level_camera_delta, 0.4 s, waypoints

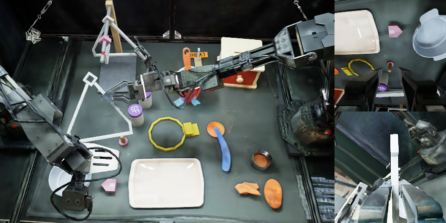R -162 570 399, -98 0 -20, -13 74 66, 9. L -169 653 253, 10 96 26, -99 8 9, 28. Camera 812, 0 85 52, 100 0 0

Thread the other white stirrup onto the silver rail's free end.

R496487524517505509491 L526555486494494493501
